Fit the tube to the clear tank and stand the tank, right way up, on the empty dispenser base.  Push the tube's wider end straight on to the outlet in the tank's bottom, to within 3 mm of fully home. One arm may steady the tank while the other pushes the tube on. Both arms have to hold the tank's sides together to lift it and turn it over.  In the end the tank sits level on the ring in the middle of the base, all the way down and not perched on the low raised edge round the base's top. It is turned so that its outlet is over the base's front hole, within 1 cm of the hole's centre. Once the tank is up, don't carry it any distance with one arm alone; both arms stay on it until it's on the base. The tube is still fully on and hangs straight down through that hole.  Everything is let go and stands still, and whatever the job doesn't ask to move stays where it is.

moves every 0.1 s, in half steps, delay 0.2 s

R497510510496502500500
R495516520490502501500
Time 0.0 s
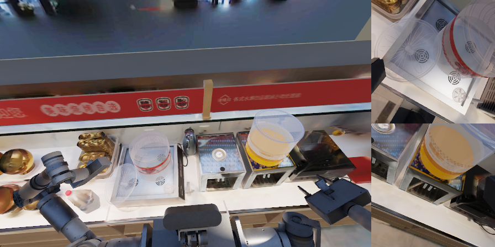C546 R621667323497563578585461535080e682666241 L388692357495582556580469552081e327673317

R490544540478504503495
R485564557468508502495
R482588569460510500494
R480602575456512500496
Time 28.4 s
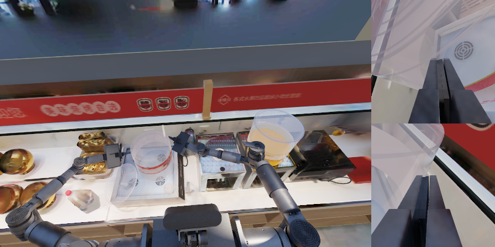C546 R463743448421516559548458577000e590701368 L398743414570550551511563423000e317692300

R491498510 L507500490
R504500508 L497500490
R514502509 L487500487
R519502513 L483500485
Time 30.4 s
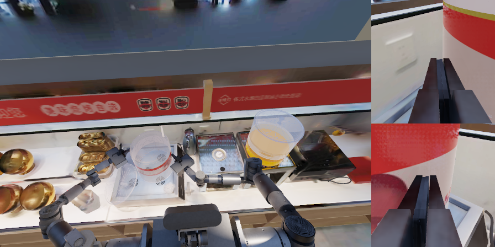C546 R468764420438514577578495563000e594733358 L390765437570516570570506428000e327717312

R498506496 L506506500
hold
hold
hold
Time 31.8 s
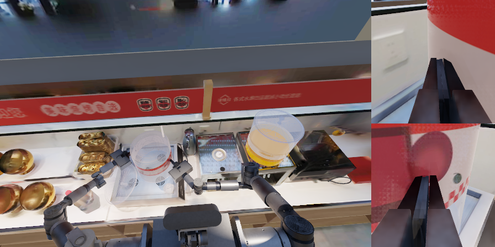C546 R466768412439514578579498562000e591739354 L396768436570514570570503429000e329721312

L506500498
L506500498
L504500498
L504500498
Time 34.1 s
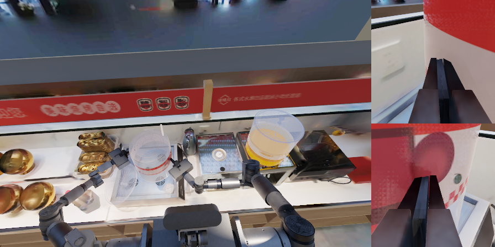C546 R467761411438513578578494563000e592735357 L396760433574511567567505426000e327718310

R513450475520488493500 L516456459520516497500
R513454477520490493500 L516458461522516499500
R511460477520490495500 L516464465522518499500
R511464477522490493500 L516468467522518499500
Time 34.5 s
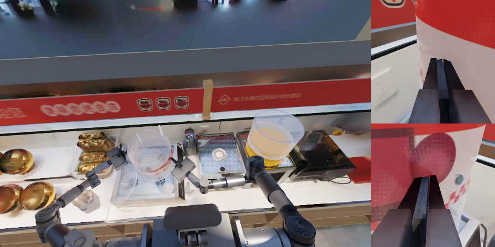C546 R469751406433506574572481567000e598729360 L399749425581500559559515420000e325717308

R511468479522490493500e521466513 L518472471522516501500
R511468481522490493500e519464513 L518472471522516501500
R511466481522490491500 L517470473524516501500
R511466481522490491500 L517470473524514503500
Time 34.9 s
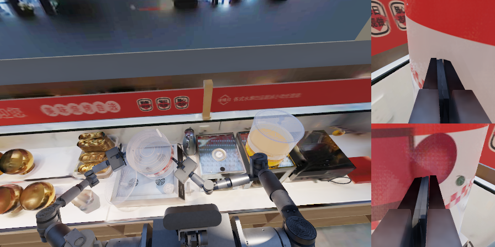C546 R472744401428498570566467567000e603724362 L401742419587492549549528417000e325717308

R511468483522490491500 L519472475524514503500
R511470485522492491500 L517470477524514503500
R511470485522492493500 L519472481524514503500
R511472485522492491500 L519472481524514503500
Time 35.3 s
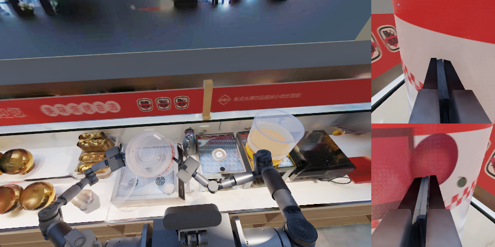C546 R475737398423492564559452565000e608718364 L403737413592486538540544419000e327717310

R513474487522492491500 L519476483526512505500
R511474489522492491500 L519478485526512505500
R513478491523494489500 L519478487524512505500
R513478489523494489500 L519478489526512505500
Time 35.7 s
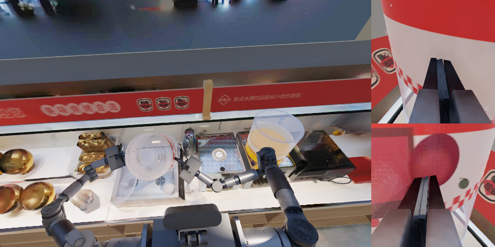C546 R477732395419487557552438559000e612713365 L406731410595484527531559426000e329717314

R513478489522494491500 L521480489526512505500
R513480491522496491500 L520482491526510505500
R512482493523496489500e510460505 L520482491526508503500
R512482493523496489500e510454505 L520484493524508503500
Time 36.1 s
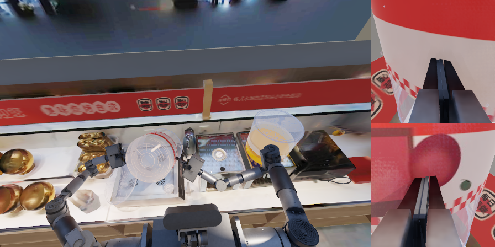C546 R480728393416484552544426550000e616707365 L409727407597484516523574436000e332716318

R510482495523496489500 L518486495524508505500
R510484495521496489500 L518486495522508505500
R510488497517498491500 L516488497518506503500
R508490498512498495500 L514490497514504503500
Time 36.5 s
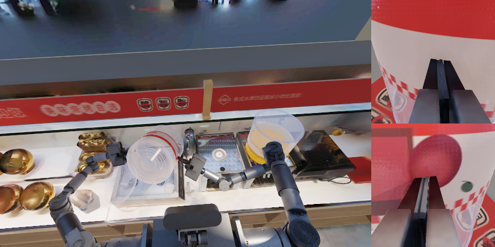C546 R482725391413484547537415539000e619700366 L412725406599486509517585450000e334716322

R504492498508498496500 L512494497508504502500
R502494498506500496500 L508496498506504500500
R500496498 L506498498
L506500498
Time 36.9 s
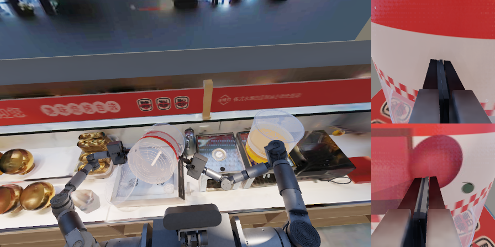C546 R484724391412484544532411532000e620696366 L414723406599487505514589457000e335715324

L504498498
L504498498
L504500498
L504500498
L504500498
L504500498
L504500498
L504498498
L504498496
L504500498
R500496498 L506498498
R502496498504498500500 L508498496504502500500
R504494500510498497500 L510496497510502503500
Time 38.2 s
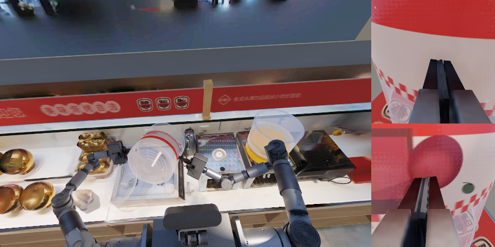C546 R484724391412484544532410531000e621695366 L414723406599487504514590458000e336715325

R506492498512500493500 L512492497514504503500
R510488499517500491500 L516488499520506503500
R514486499520498491500 L522488499524506505500
R518486499525498489500 L524486501528504505500
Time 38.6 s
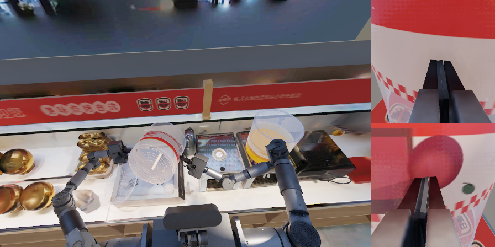C546 R485723390411484543528407525000e622693366 L415722405599489502511593465000e337714326

R520486501527500485500e508452498 L526486501530504506500
R522484503527500485500e506448496 L528486503530504506500
R522484503527500487500 L528484505530504506500
R522486505525502487500 L530486506528504505500
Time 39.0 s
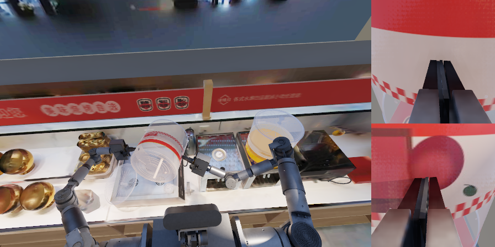C546 R489721390409486539519402508000e624686365 L420720406600494498506599486000e339712329

R522486505525502487500 L530486508526504505500
R516488505516500493500 L522490505518502503500
R516490507514502493500 L524490505516502501500
R520488507519502491500 L528490505522502503500
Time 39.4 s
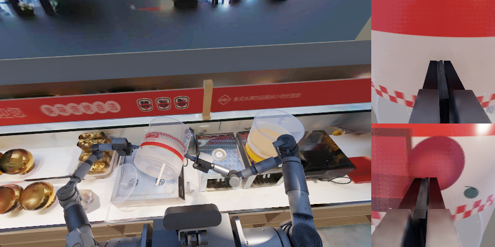C546 R493718391408487537510401491000e627678364 L424718408600499495502600505000e342710332

R520488505518502493500 L526490505520502503500
R522488507516502493500e502468494 L524490505518502501500
R522488507516502493500e502464492 L528490507518502503500
R522486507520502491500 L530490510520502503500
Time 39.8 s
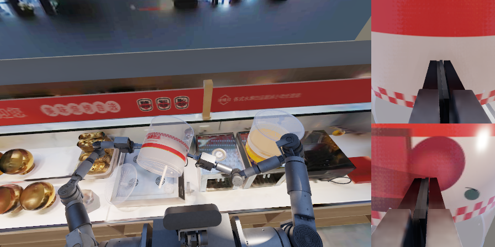C546 R497717391408489536504402479000e629674362 L429716409600501495500598519000e344709334

R512492505512502495500 L520492505512500501500
R514492505510502497500 L520492505510500501500
R518490505514502495500 L524492507516502501500
R524488509516504493500 L530490508518502501500
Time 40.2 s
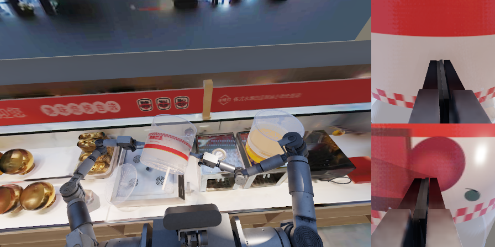C546 R501716392408489537498405468000e631669361 L433715411600504495498595531000e346708336

R518490507512502495500 L526492505512500501500
R518488505510502495500 L524490505512500501500
R522488507512504495500e502474492 L526490507516502501500
R524486507514504495500e503474490 L530490508516502501500
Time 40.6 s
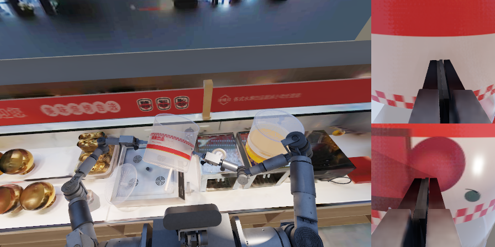C546 R505714393408490537493409459000e633666359 L437714413600505496497591541000e347707338

R518490507514502495500 L530490508514500501500
R520490507514502495500 L528490507514500501500
R522490507514504495500 L528490507514500501500
R524486507514504495500 L532490508514500501500
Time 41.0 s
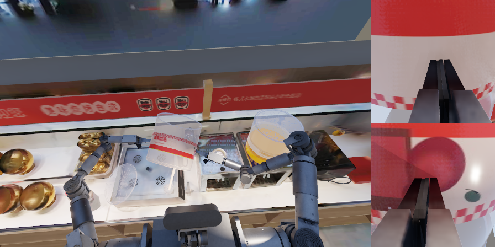C546 R510712395408490538489414451000e635662357 L442712416600507497495586551000e350707340

R522486507512502495500 L530490508516502501500
R514490507508502496500 L522492503510502501500
R514492507508502496500e498482494 L522492505508500498500
R520490505512502495500e500478492 L526492507512500499500
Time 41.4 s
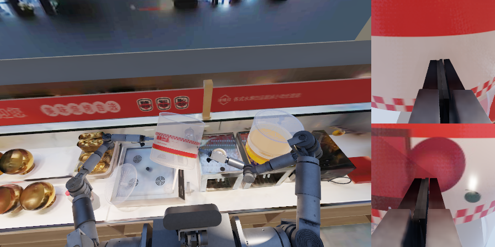C546 R514711396409491539484419443000e637659355 L446711418600508499494580560000e352706341

R522490505514504495500 L532490508514500501500
R522488507512504495500 L532490508514500501500
R516490505508502496500 L524492505510502499500
R518488507510502497500 L524492505508500498500
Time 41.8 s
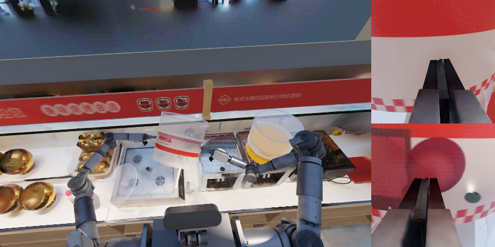C546 R519709398409491541479425437000e638656354 L451709420600509501493574567000e354706343

R522490507512502497500 L530492508512500501500
R524490507512504497500 L530490506512500501500
R524490507512504495500e503480490 L532490508512500499500
R520490507510504495500e499478490 L528492505512500499500
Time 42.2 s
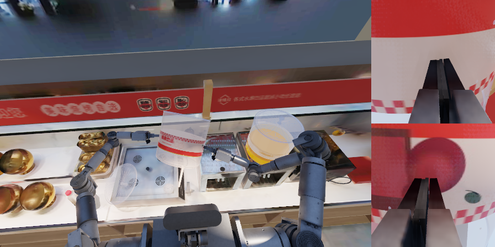C546 R523708399410490542476430432000e640653351 L455708423600509502493567573000e356706344

R518490505510502495500 L528492505510500499500
R520488505510502497500 L530490506510500499500
R524488507512504497500 L532492506512500501500
R524490507512504497500 L532492506512500501500
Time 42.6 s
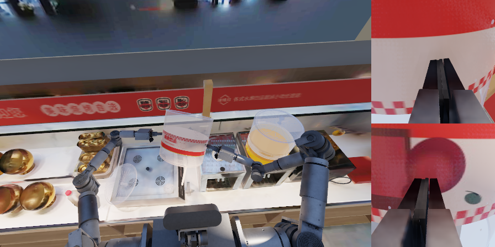C546 R527706400410491543472437428000e642650349 L460706425600508504492561579000e359706346

R524490505510504495500 L532490506512500499500
R524490505510504495500e505482488 L532490506512498499500
R524488507512504497500 L532492506510498499500
R522492507512504495500 L532492506510500499500
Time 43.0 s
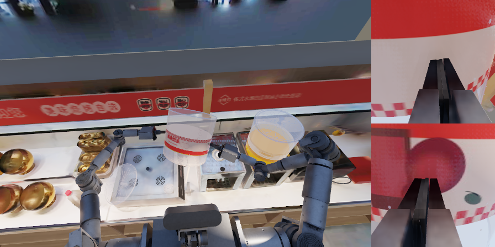C546 R532705402411490545468444424000e644649347 L466705427600507507490553584000e362706347

R522490505510504495500 L532492506510500499500
R522488505510504497500 L532492506510500499500
R524490505510504497500 L532492506510498499500
R524492505510504495500 L534492504510498499500
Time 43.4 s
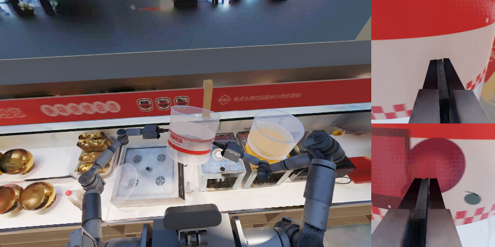C546 R537703403412490547463451421000e646647344 L471703430599506509489546588000e365706349

R524490505510504495500 L534492502510500497500
R524490505510504497500 L534492504510500497500
R524490505510504497500e501486490 L532492504510498499500
R524492503508504496500e501484490 L532492504510498499500
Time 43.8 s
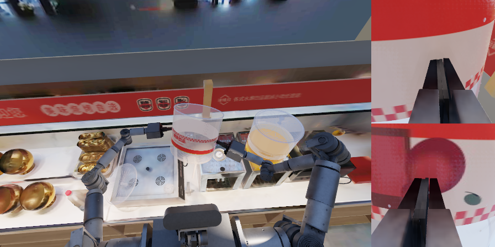C546 R542702404413490549459459419000e648645342 L476702432599504512488539591000e368707350

R522492503508504494500 L532492504510498499500
R522490503510504495500 L534492504508498498500
R524490503510504497500 L534492502508498498500
R524492505508504496500 L534494502510498499500
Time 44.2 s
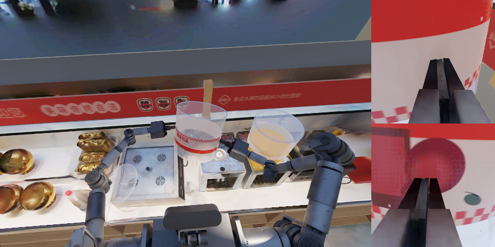C546 R547701405414489550456465417000e649643340 L482701434599502515485532594000e371708351

R524492505508504496500 L534494502510498497500e524516505
R524492503510506497500 L536494502508498496500
R526492503510506495500 L536494500508498496500
R524492501508504494500 L536494500508498496500
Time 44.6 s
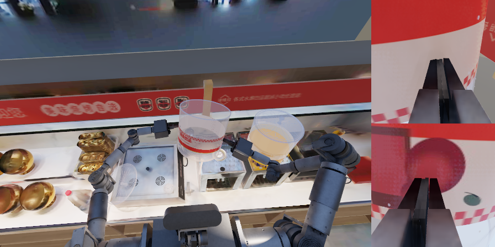C546 R552699406416489552452472417000e652642337 L487699436598500518482525595000e375710352

R524492501508504496500 L534494500508498498500
R524494501508506496500 L534496500508498498500
R524496501508506496500e500492494 L534498500508498496500
R524496501510506497500e500492494 L536498500508496496500
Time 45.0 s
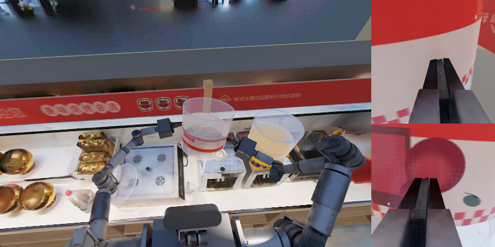C546 R557698406417488555448480417000e654641334 L493698438598497521480519596000e379713352

R524498501510504495500 L536498500508496496500
R524498501508504496500 L536498498508498496500
R524496501508506496500 L536500498508496496500
R524496499508506496500 L536500496506496496500
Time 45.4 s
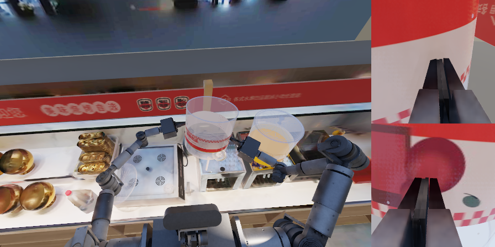C546 R563698406419487557444487418000e655641333 L499698439597493525476512596000e383716353

R526496497508506496500 L536500494506496496500
R526498499508506496500 L536498496508496496500
R524498499506506496500 L536498496506496494500
R524498497506508496500 L536498494506494494500
